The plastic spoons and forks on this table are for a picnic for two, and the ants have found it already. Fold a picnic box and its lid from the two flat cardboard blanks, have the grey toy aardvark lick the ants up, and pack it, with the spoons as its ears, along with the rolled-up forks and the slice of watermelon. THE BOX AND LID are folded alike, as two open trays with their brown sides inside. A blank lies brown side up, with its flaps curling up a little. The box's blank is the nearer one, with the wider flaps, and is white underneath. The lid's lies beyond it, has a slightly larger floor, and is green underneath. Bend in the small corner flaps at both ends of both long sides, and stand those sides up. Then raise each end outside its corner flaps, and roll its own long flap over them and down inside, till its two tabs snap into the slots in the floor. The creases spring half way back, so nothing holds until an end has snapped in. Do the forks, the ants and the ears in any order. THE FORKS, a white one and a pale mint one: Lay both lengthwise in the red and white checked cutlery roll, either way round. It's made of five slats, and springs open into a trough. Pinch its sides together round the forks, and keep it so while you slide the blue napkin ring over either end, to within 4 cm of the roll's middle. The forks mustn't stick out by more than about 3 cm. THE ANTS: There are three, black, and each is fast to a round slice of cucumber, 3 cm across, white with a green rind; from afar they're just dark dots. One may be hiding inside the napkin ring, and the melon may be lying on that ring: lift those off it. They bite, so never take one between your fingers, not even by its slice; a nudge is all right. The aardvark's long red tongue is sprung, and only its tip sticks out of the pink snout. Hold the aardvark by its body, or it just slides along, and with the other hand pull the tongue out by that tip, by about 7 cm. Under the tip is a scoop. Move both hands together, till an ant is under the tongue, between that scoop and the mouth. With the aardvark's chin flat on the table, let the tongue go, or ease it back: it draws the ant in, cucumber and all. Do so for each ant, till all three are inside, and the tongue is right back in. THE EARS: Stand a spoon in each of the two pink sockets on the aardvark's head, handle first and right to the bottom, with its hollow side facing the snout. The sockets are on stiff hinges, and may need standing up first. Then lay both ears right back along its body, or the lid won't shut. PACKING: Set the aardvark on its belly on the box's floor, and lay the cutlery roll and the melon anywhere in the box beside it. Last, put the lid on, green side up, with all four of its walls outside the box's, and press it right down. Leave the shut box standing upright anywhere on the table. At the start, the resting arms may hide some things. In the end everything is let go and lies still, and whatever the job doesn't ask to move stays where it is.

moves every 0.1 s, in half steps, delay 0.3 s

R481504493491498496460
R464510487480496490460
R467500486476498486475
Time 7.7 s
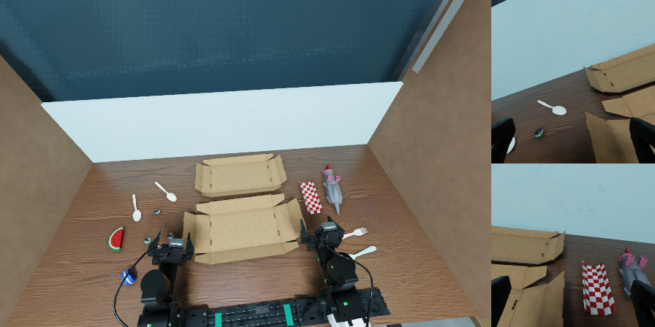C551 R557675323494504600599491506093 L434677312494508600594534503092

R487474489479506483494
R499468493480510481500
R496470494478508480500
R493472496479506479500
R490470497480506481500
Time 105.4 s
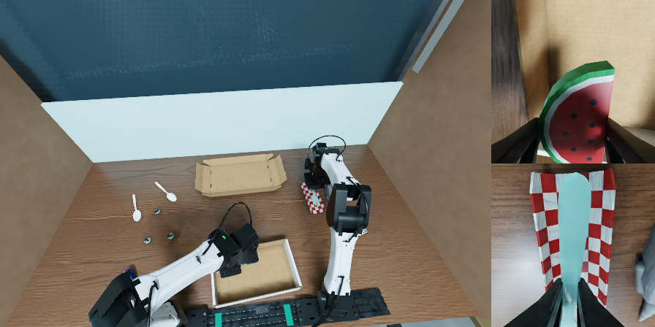C551 R573707373503600506600496507011 L481702294495599515522515404049

R484528492493498505490 L514498512503496499490
R486524493495498506490 L514496512
R487518496496500507490 L513496511
R487512498497500505490 L513496509504496497490
R487508498499500506490 L513494509
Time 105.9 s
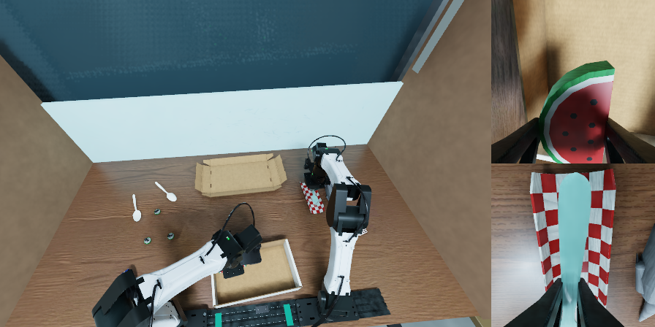C551 R573707373503600506600497507011 L483702294496599516523516404049

R488502501 L513492509
R488502501 L512492508
R490502502 L512494508
R490504502 L512494508
R488506501 L512494508
R488506501 L512494508
R488508501 L512494508
R488508501 L512496508
R488508501 L506500505
R488508501 L503504504
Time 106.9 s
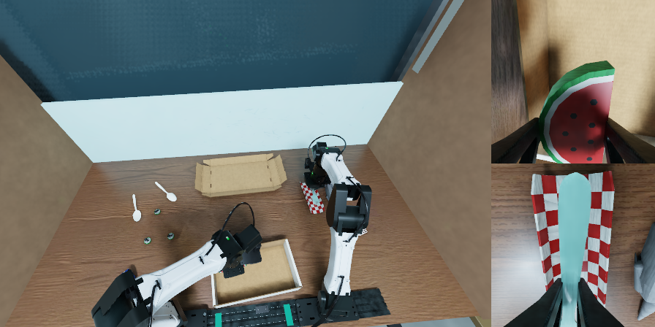C551 R573706374503600506600497507011 L484701295497599516524517404049

R488508501 L501504503
R489508499 L502504501
R489508499499500506490 L502504501
R489508499 L502504501
R491508500 L501504503
R491508500 L501504503
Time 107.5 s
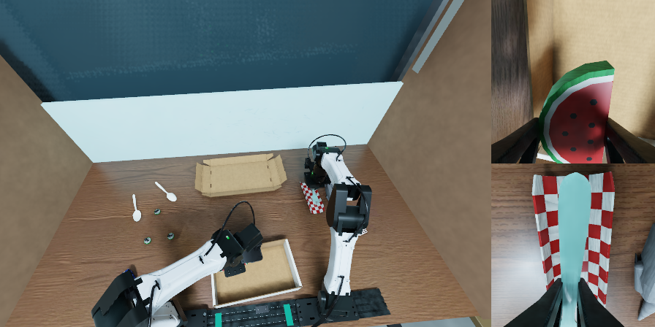C551 R573706374503600506600497507011 L484700295497598517525517405049

R491508500 L502504501
R491508500 L502506501
R491508500 L502506501
R492508498 L502506501
R494508499 L502504501
R496508498 L502504501
R496508498 L502504501
R496508498 L502504501
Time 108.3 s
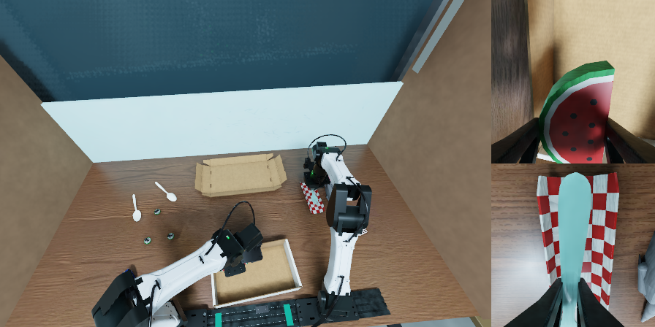C551 R572706374501600507600499507011 L484700295497598517525518405049

R498508499 L500506500
R498508499 L500504500
R498508499
R498508499
R506536496497496501490 L494530499498500504490
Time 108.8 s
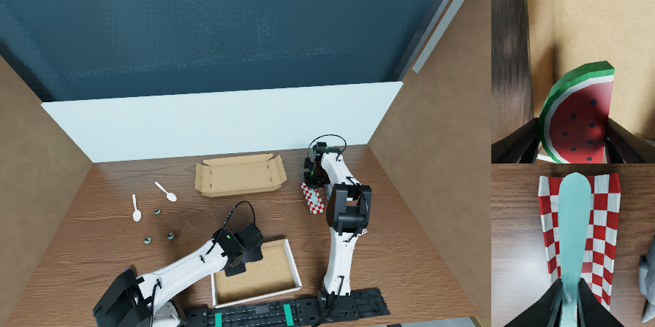C551 R572706374501600507600499507011 L484700295497598517525517405049

R517566493493494501490 L488558496495500506490
R522590482488492501490 L478578491492500512490
R520602474484492501490 L462592481488502514490
R516604472484494501490 L465592485490502511490
R508584475488494501490 L452586485493502510490
R504564478490496502490 L438582481491502509490
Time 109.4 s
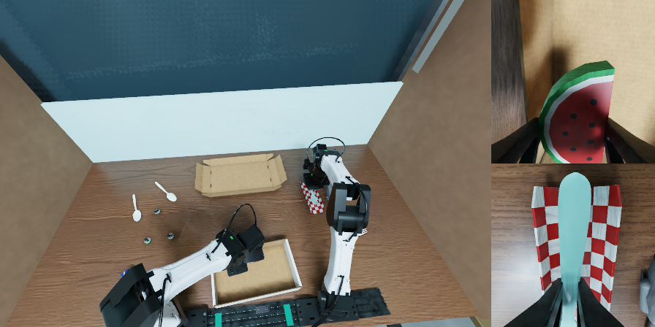C551 R574714375500600508600499510011 L486709297496598517525518405049

R504544478490498502514 L439564479491502509490
R505534480490500502513 L448552479491504509490
R505534480490500502510 L446552478491502513514
R505534480490500502500 L446552478492502516510
R505532480491500500500 L448548479491500518508
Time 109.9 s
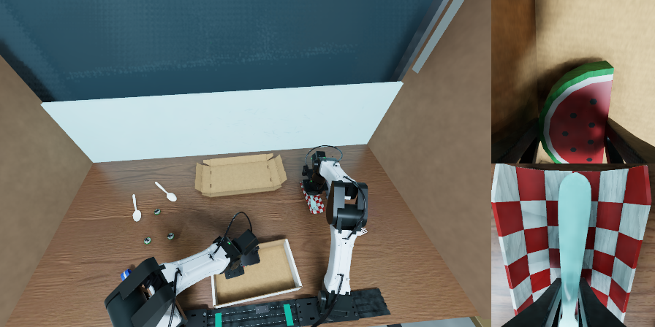C551 R574721375500600507599499512017 L483717297499598517525517405049

R505532480491500500500 L457532479492502516500
R505532480491500500500 L457534479492502516500
R505532480491500500500 L457532479493502514500
R505502485494500499500 L457534479493502514500
R506474492498500499500 L457534479492502516500
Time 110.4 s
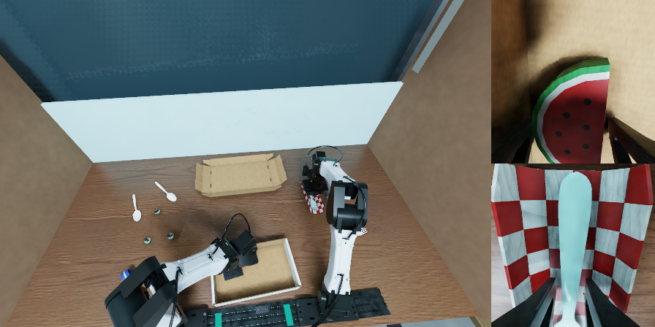C551 R574721375500600507599499512022 L482720297500598517525517405059

R507444499503500499500 L457534479492502516500
R506436505 L457532479493502514500
R513400511510512498500 L469484482496502512500
R518372504513524497500 L481436484499504506500
R522380491513536497500 L492408489
R527400482511544496500 L519394507512504490500
R525432477506540496500 L513422502508504493500
